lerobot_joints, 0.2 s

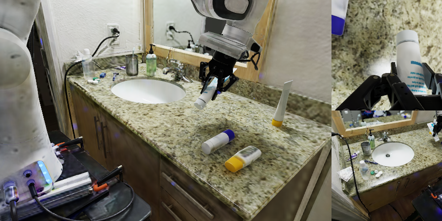R joints -10 23 -18 -102 11 105 -38, 509 -221 106, -22 22 -95, -6 97 23, 41. Camera -98 -579 373, 66 61 -43, 68 -73 2
{"j1.pos": -9.8, "j2.pos": 22.8, "j3.pos": -17.7, "j4.pos": -101.8, "j5.pos": 11.2, "j6.pos": 105.3, "j7.pos": -37.9, "grip.pos": 46}

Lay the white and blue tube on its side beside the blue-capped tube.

{"j1.pos": -8.8, "j2.pos": 29.2, "j3.pos": -19.1, "j4.pos": -95.7, "j5.pos": 6.0, "j6.pos": 96.4, "j7.pos": -32.0, "grip.pos": 1}
